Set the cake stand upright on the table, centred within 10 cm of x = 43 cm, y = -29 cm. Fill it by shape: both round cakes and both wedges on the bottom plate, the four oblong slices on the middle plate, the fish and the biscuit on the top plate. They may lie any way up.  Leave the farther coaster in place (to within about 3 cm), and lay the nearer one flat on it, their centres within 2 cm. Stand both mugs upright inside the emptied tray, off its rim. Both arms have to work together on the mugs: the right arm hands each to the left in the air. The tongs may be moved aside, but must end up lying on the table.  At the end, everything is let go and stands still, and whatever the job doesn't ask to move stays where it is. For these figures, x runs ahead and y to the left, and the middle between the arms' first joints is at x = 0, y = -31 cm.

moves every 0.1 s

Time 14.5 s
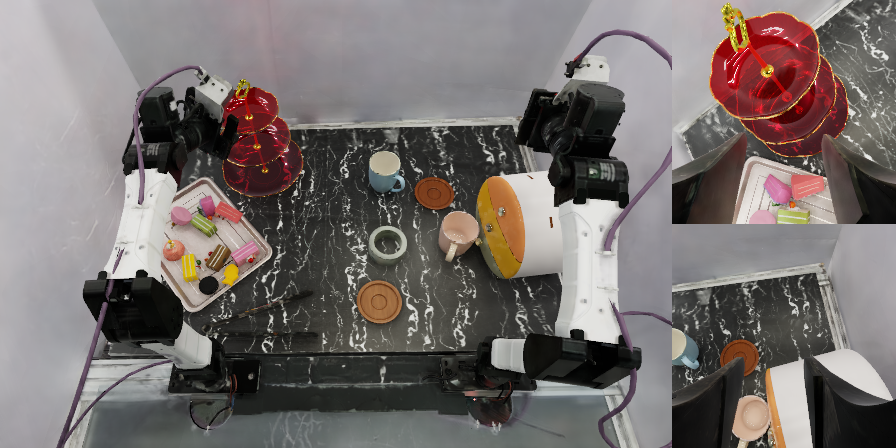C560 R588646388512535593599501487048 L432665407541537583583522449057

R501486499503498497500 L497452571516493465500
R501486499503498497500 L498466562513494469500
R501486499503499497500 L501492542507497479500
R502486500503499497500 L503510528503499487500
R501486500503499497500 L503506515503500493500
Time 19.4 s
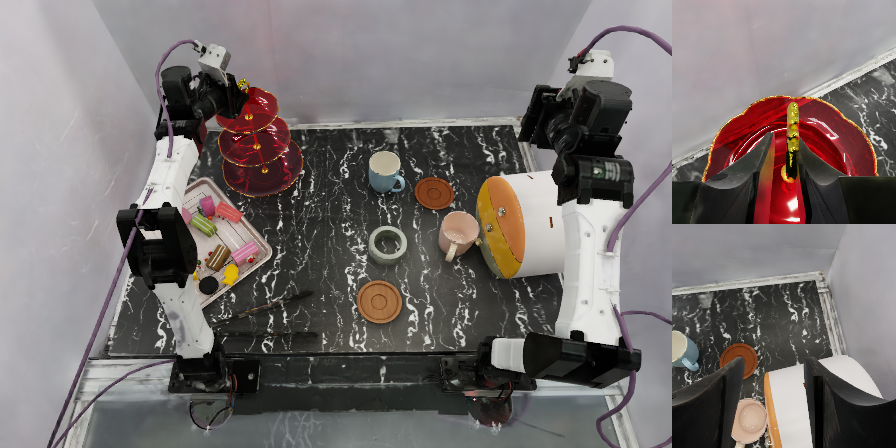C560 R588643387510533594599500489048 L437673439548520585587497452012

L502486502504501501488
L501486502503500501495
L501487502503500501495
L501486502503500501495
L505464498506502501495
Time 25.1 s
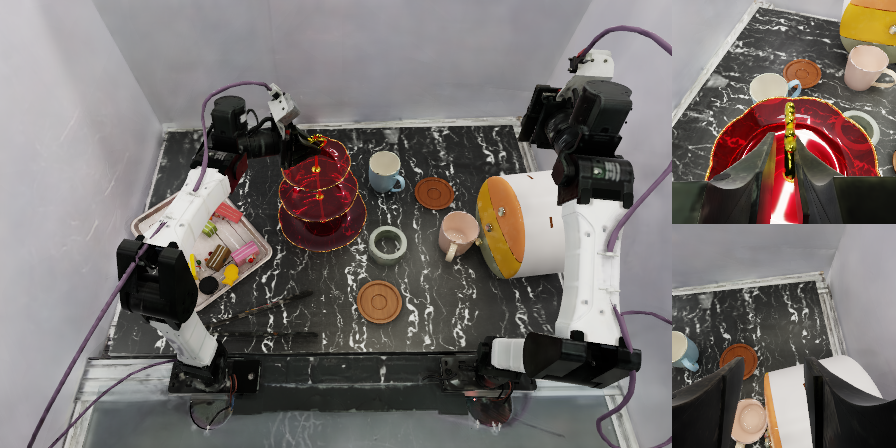C560 R588643388510533594599500489048 L483672395592518534535498406026

L500494500502500500535
L500498502
L500501503
L500502504
L500503504
L488496496497501501500
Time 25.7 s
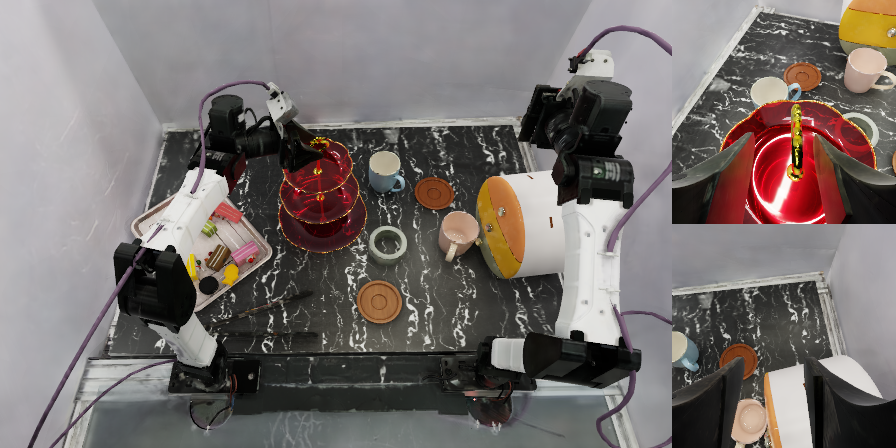C560 R588643388510533594599500489048 L483670395592517534535500406045

L475490488494502501500
L458485478490501503500
L447479470489501505500
L436501469486501517500
L429529470482502528500
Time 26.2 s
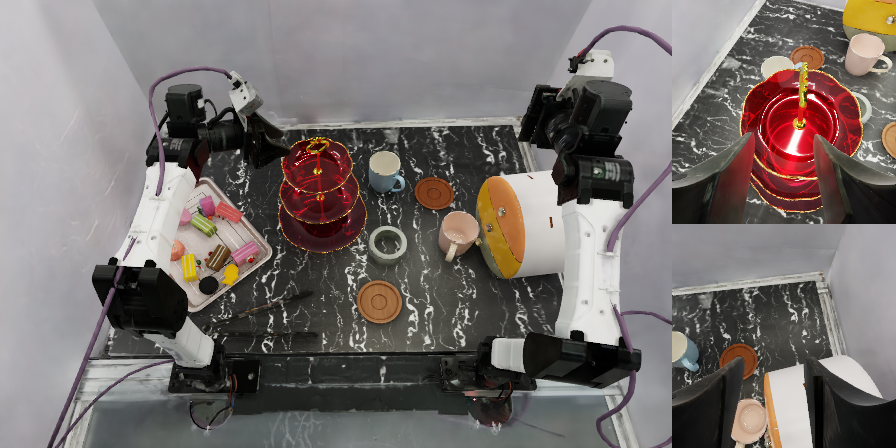C560 R588643388510533594599500489048 L467662390590523538539498408045

L423555481481503537505
L416580491479503544505
L406592497478503548510
L402590496480504549507
L408582491480506547511
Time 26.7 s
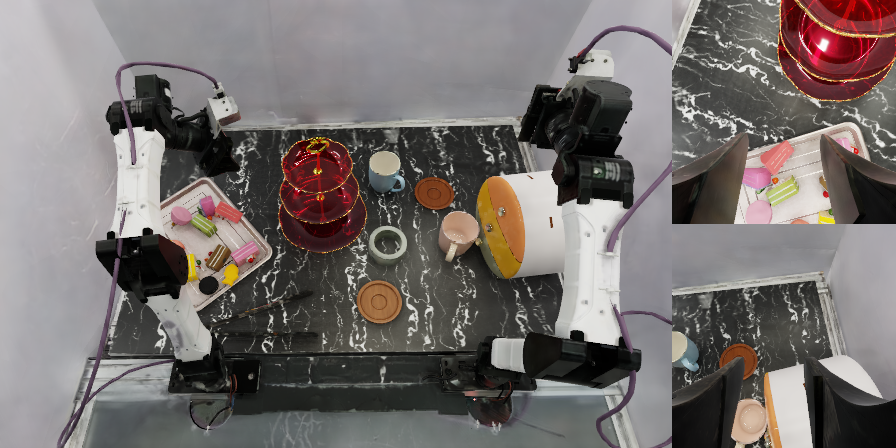C560 R588643388510533594599500489048 L433678392566567535541508409056

L414573491482508544506
L416567495482508543510
L414567498481506542506
L413568500480505541511
L413569502480504540507
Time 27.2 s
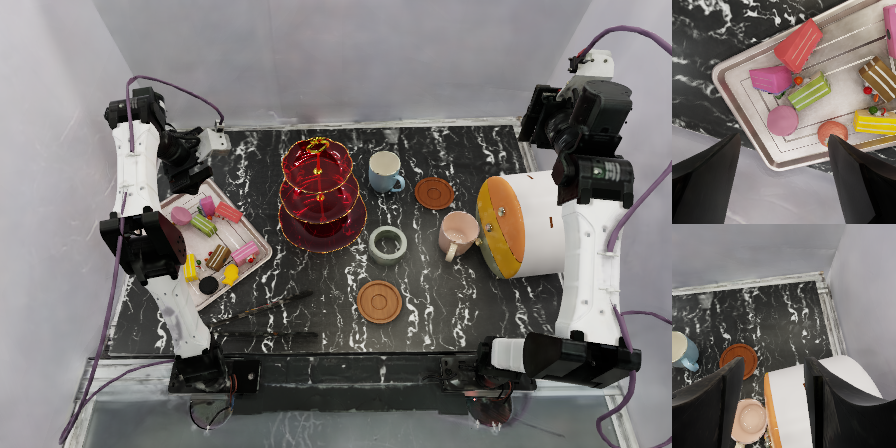C560 R588643388510533594599500489048 L404698392527594519531511405071

L419569502480503538507
L425571503480502536500
L444569501482502527500
L460566501485502520500
L481551498489502510500
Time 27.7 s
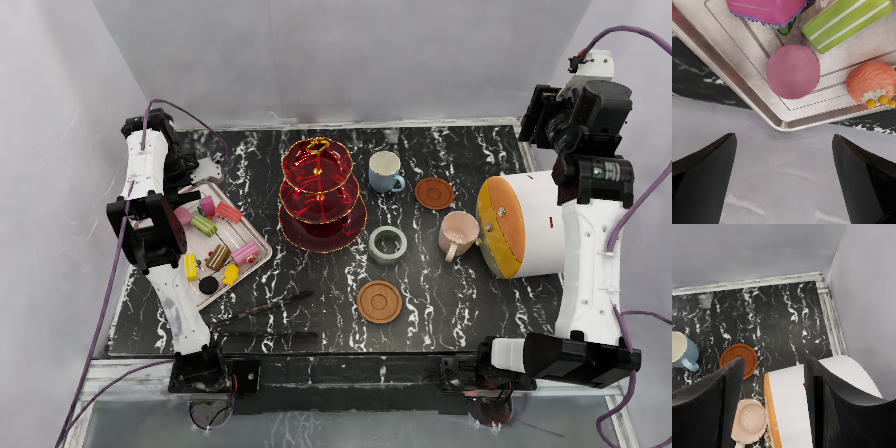C560 R588643388510533594599500489048 L384718393494600502526504404075

L496537496492502504500
L502525497494502501500
L503520496494502500500
L502515496495501500500
L502514494494501500500
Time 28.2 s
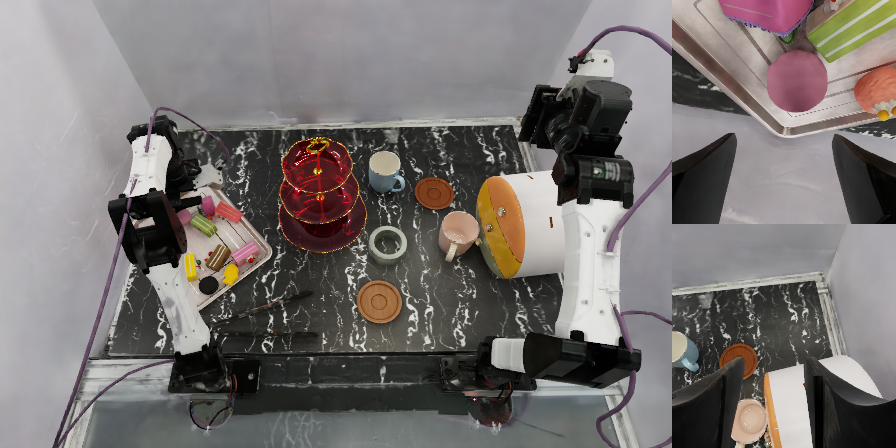C560 R588643388510533594599500489048 L383723394492600502526504404075

L502514493493501500500
L502513493493501500500
L502513493493501500500
L502513493493501500500
L502513493493501500500
L502513493494501499500
L502512494495501499500
L502508495496501499500
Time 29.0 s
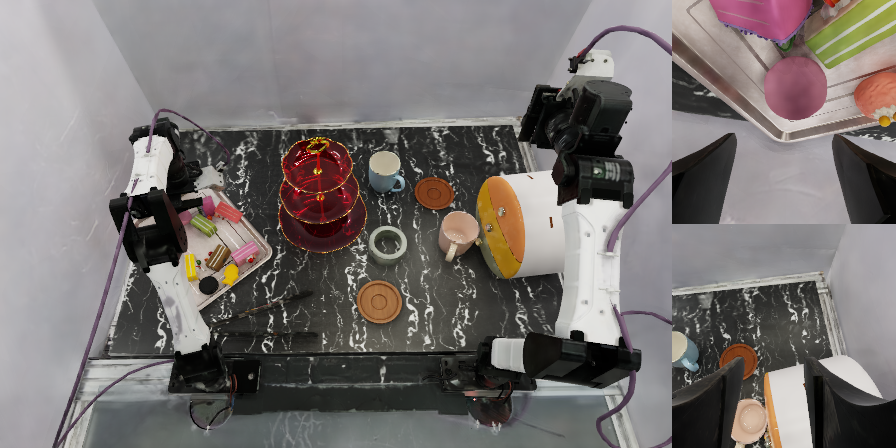C560 R588643388510533594599500489048 L383725394492600500526502403075

L502505495496501499500
L502505495496501499500
L502505495497501499500
L502505496497500500500
L502504496
L502504496
L502504496
L502504496
L502504496
L502504496
L501504496
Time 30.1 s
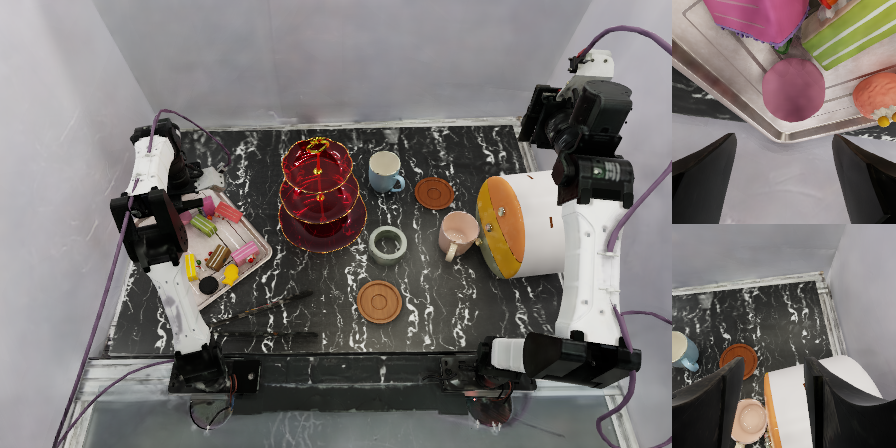C560 R588643388510533594599500489048 L383725393492600499525501403075

L501503496
L500502497
L500501498
L500501498
L499513502501500500500
L498524505502500500500
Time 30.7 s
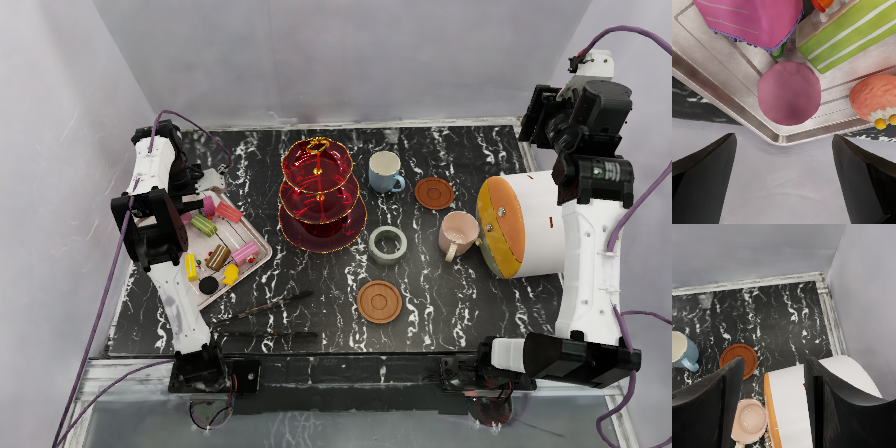C560 R588643388510533594599500489048 L383728392492600497525499403075

L498535505
L498537508504500500500
L498532508504500500500
L498525508503500500500
L497511508504500501500
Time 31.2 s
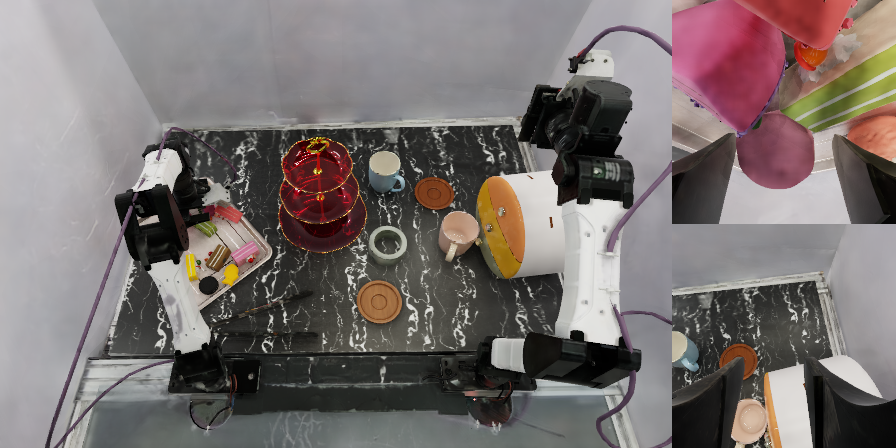C560 R588643388510533594599500489048 L384740390493600494525496403075

L497501507504500501500
L498497506503500501460
L498495506503500500460
L498495506503500500460
L499495506503500500460
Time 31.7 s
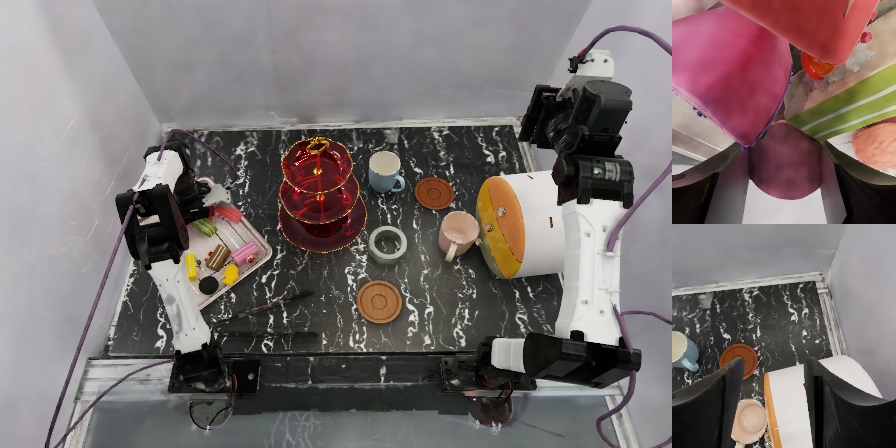C560 R588643388510533594599500489048 L384741391493600494525496403045

L498495506503500500460
L498495506503500501460
L499477504504501501490
L499458503504502501490
L509446496507507502490
L517437491511513504490
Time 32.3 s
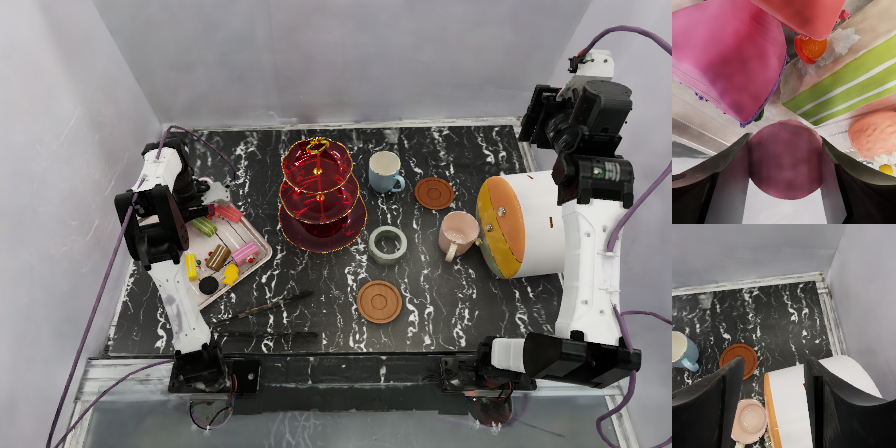C560 R588643388510533594599500489048 L384738390493600494524496403045

L534436478516519507490
L546441472519524509490
L558455473521526510490
L565466479522526511490
L569477484521526511490
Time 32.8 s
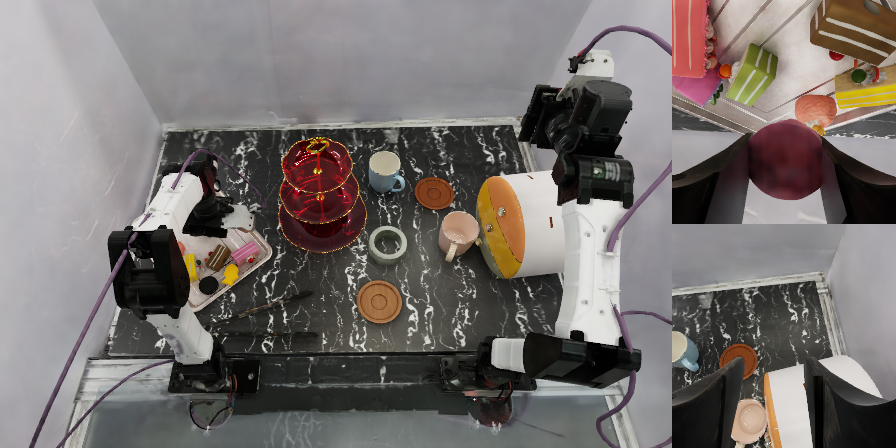C560 R588643388510533594599500489048 L404721374485599508495508400045

L571483485521525510490
L572485485521524510490
L572486484521522509490
L573487484520521509490
L574489484519521508490
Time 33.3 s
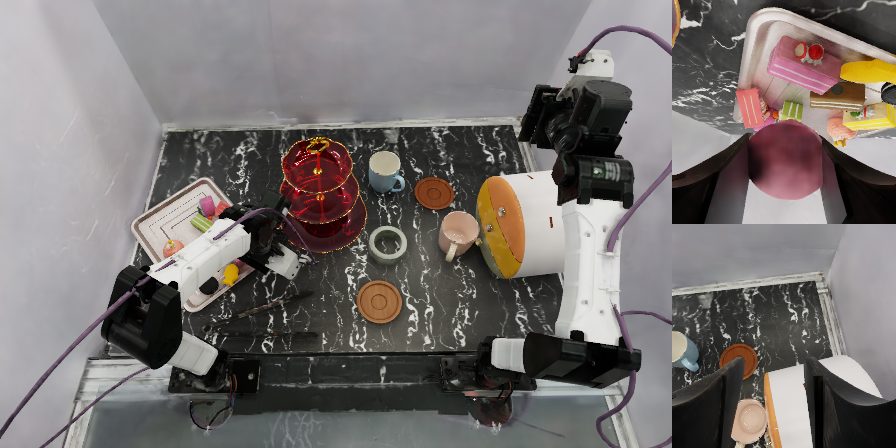C560 R588643388510533594599500489048 L440720362481593532449518416045

L576489485516520509490
L578487486513520509490
L581488491510519510490
L584488496507518510490
L582489506505516508490
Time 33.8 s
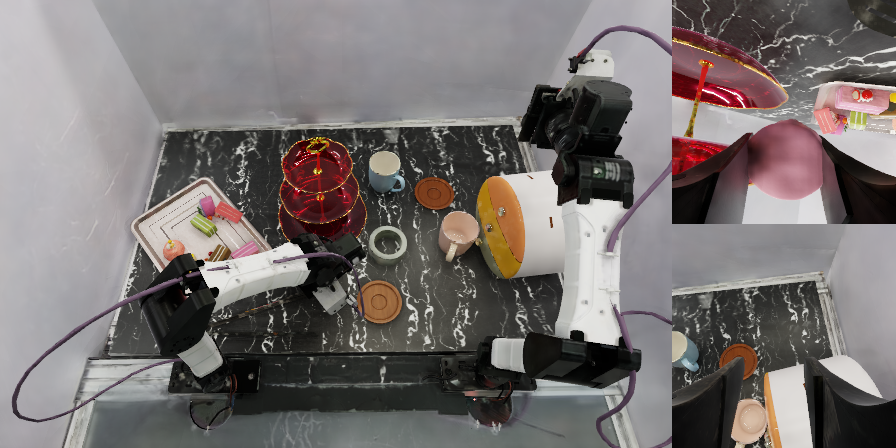C560 R588643388510533594599500489048 L475720355482587545421514441045

L578492514503514507490
L562497530503510502490
L547500542503507499490
L530503546504506497490
L523503548504504494490
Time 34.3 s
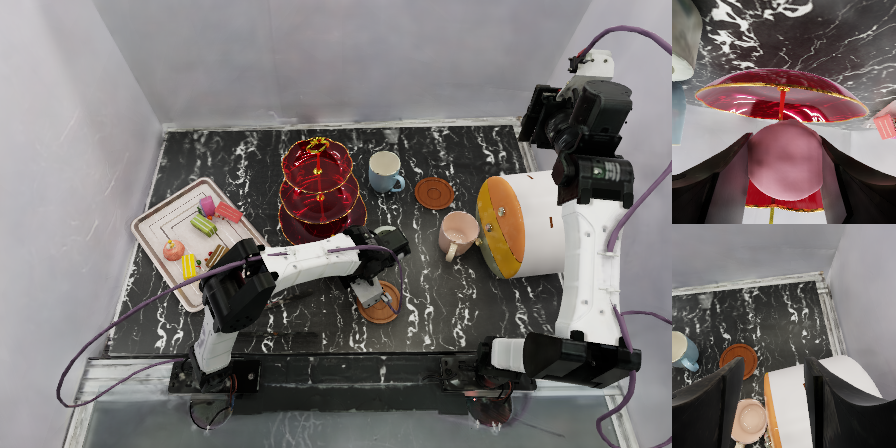C560 R588643388510533594599500489048 L495724364483587547414510450045

L519503545505504492490
L519503541505504491490
L519503539505504490490
L519503538505503489490
L518506536503503488490
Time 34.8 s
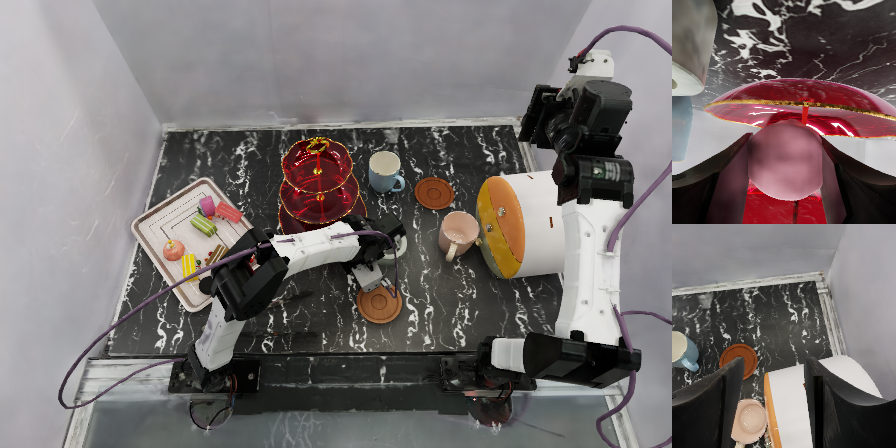C560 R588643388510533594599500489048 L497730375487587548413513452045

L517508533500504488490
L515508525496504487490
L513508517492505487490
L507506513493504489490
L502506512494503492490
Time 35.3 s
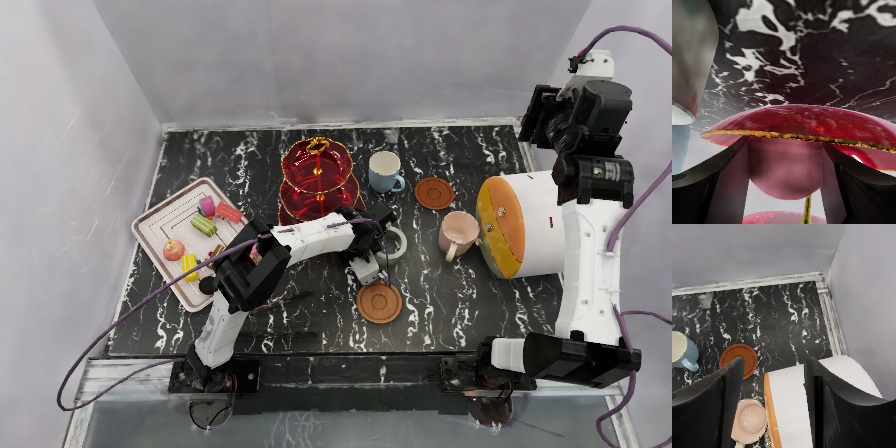C560 R588643388510533594599500489048 L497736380494592539413515453045

L503502511497502494490
L504500509499501495490
L506498508501501496490
L506496508502501496490
L506495508502500496490
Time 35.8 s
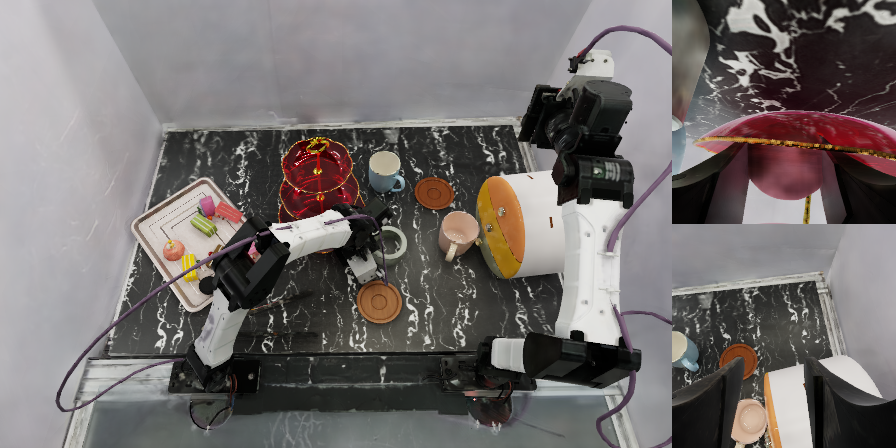C560 R588643388510533594599500489048 L496738380496593536413514453045

L506495508502500496490
L506495508502500496490
L506495508502500496490
L506495508502500496490
L506495508502500496490
L505495508502500496490
L504495507502500497490
L503496505
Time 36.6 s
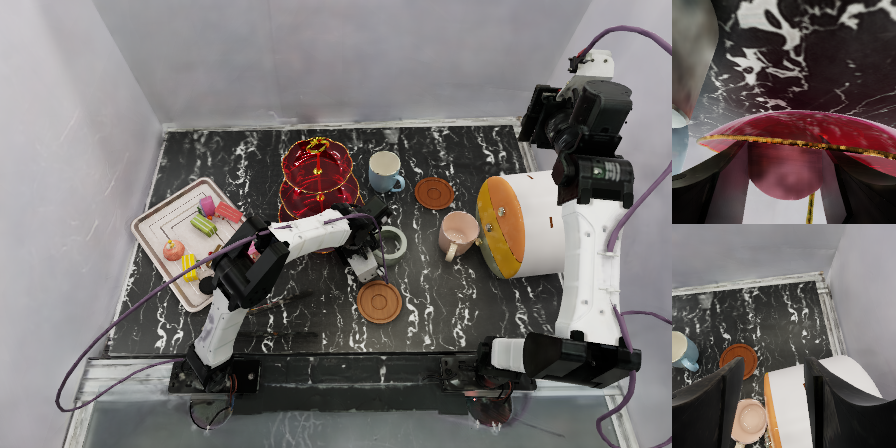C560 R588643388510533594599500489048 L497737381498593537413516453045

L503496504
L503496504
L502496504
L502496504
L502496504
L502496504
L502496504
L502496504
L502496503
L502496503
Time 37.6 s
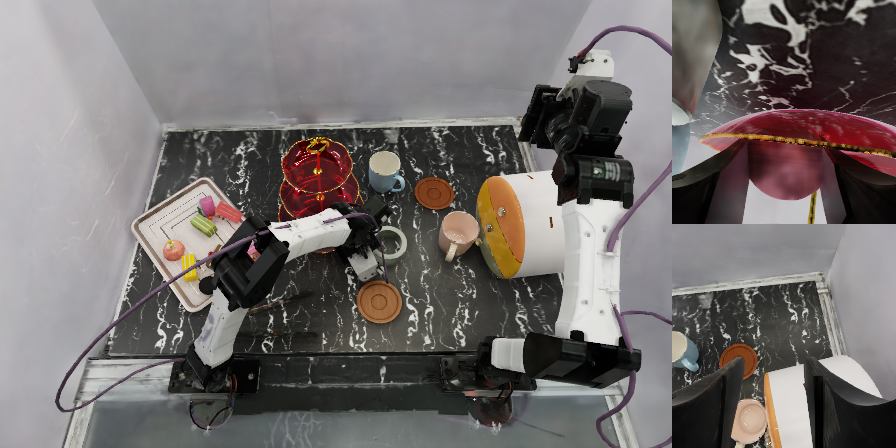C560 R588643388510533594599500489048 L497737382498593537413517453045

L502497502
L502497501
L501498501
L501498501
L501498501501500500520
L501498501501500500520
L501498501501500500520
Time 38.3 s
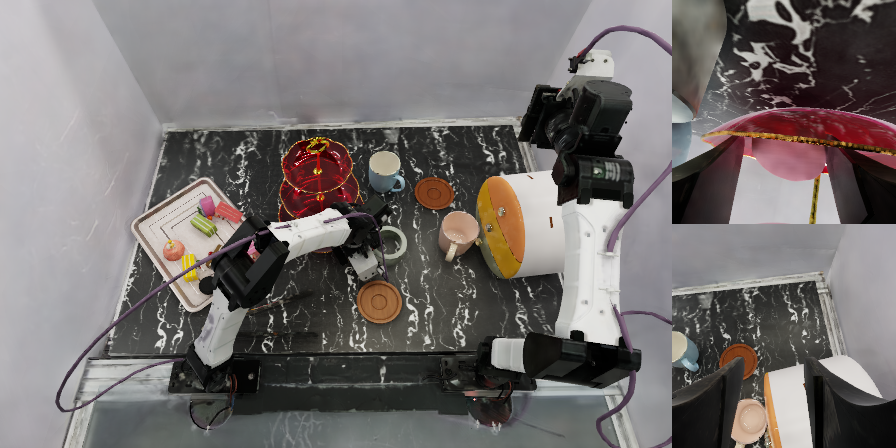C560 R588643388510533594599500489048 L497737382499593538413518454062

L501498500
hold
hold
hold
L498488500509498505500
L496478501517495510500
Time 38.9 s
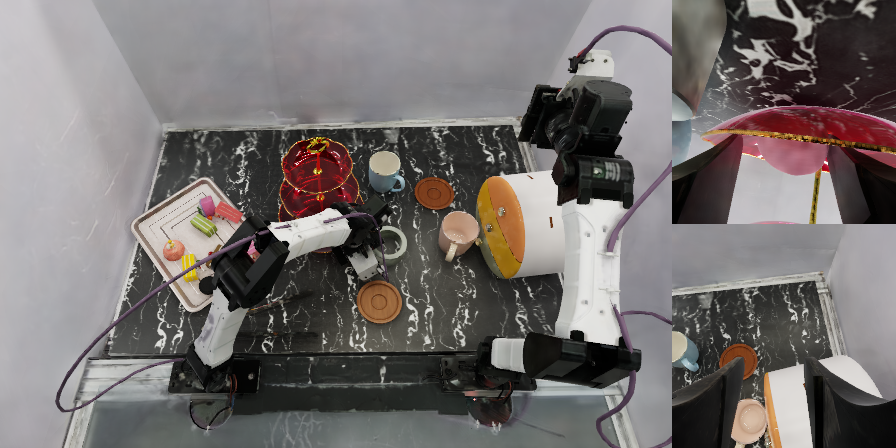C560 R588643388510533594599500489048 L497736383497592540413517454065

L493473489518496513500
L491471477516498514500
L487472468511500511500
L481472464508500510500
L476471459508500504500
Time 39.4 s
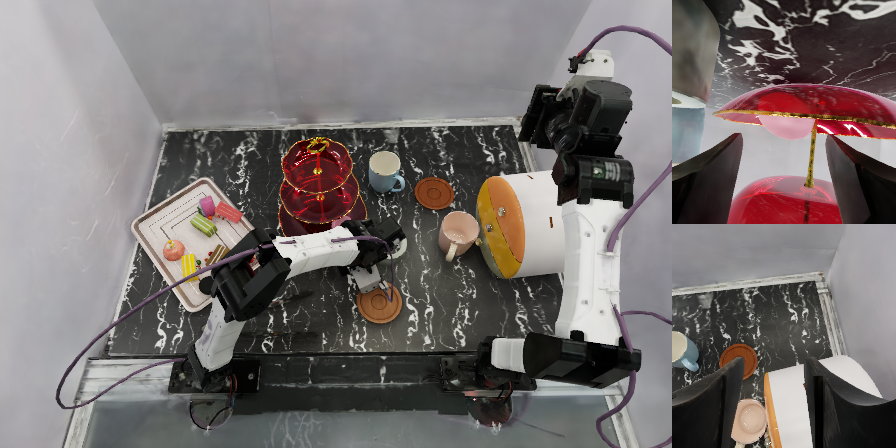C560 R588643388510533594599500489048 L498729374488584553410513459065

L474473455509501499500
L456483453507495485500
L446489456506490471500
L438492471503480459500
L440493485500474452500
